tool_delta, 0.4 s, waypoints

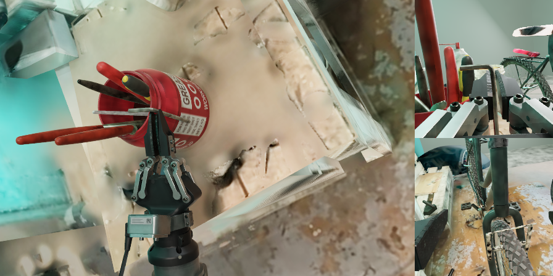R 325 459 -39, -24 28 93, 97 3 24, 100. L -346 515 64, 0 -23 97, 100 4 1, 6. Camera 689, -47 88 6, 88 47 0

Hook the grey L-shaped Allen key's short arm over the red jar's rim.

L482497497500501500494
